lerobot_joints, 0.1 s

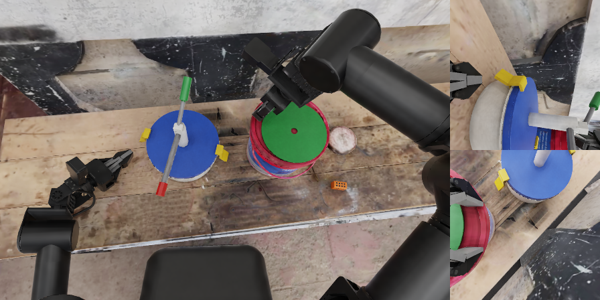R joints 58 -145 -67 -88 -107 72 9, 499 -151 212, 16 19 -97, 77 -64 0, 62. L joints 21 25 13 -118 16 19 -46, 420 241 43, 69 -67 -27, -69 -72 -1, 0. Camera 151 -4 865, 33 -6 -94, -2 -100 5
{"right_j1.pos": 58.0, "right_j2.pos": -145.3, "right_j3.pos": -67.4, "right_j4.pos": -87.8, "right_j5.pos": -106.9, "right_j6.pos": 72.4, "right_j7.pos": 8.6, "right_grip.pos": 58, "left_j1.pos": 21.2, "left_j2.pos": 24.6, "left_j3.pos": 13.3, "left_j4.pos": -118.5, "left_j5.pos": 16.0, "left_j6.pos": 18.8, "left_j7.pos": -45.6, "left_grip.pos": 0}

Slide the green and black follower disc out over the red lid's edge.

{"right_j1.pos": 57.9, "right_j2.pos": -144.8, "right_j3.pos": -67.5, "right_j4.pos": -88.3, "right_j5.pos": -106.6, "right_j6.pos": 72.6, "right_j7.pos": 8.8, "right_grip.pos": 57, "left_j1.pos": 21.2, "left_j2.pos": 24.6, "left_j3.pos": 13.3, "left_j4.pos": -118.5, "left_j5.pos": 16.0, "left_j6.pos": 18.8, "left_j7.pos": -45.6, "left_grip.pos": 0}
